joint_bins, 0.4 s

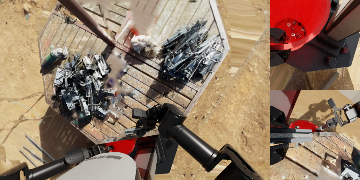R joints 15 -36 35 -108 -1 32 64, 81 -41 72, -37 73 -58, 82 -4 -56, 38. L joints -9 56 -96 -85 -56 -2 -13, -57 235 -94, -21 -33 -92, -46 86 -21, 9. Camera 242 -267 850, 11 22 -97, -22 -94 -25

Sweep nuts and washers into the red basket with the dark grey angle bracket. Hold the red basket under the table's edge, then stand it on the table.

111 126 120 149 119 122 144 0 130 140 135 148 122 106 152 0
